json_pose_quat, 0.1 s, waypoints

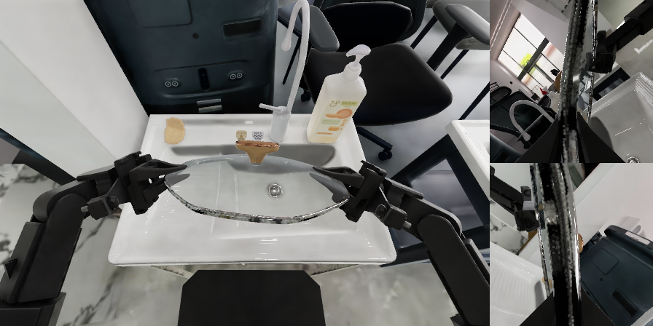R 401 -104 221, 28 93 25, 63 -37 68, 10. L 399 140 228, 12 -97 22, -66 -24 -71, 13. Base. Camera 217 26 568, 51 0 -86, 0 -100 0
{"right": {"position": [0.401, -0.104, 0.221], "rotation": [0.198, -0.317, -0.525, -0.765], "gripper": 0.010}, "left": {"position": [0.399, 0.140, 0.228], "rotation": [0.243, 0.266, -0.567, 0.741], "gripper": 0.013}, "base": [0.000, 0.000, 0.000]}

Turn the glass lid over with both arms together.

{"right": {"position": [0.397, -0.100, 0.227], "rotation": [0.139, -0.228, -0.538, -0.799], "gripper": 0.000}, "left": {"position": [0.396, 0.144, 0.218], "rotation": [0.177, 0.193, -0.595, 0.760], "gripper": 0.000}}
